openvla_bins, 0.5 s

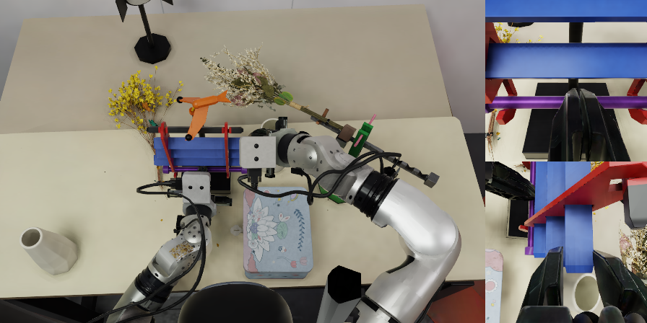R 15 -32 766, -58 -11 81, 0 -99 -13, 21. L -80 16 859, 2 -75 66, 100 1 -1, 0. Camera 864, -1 -46 -89

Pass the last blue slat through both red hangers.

118 128 128 128 128 128 0 128 128 128 128 128 128 0
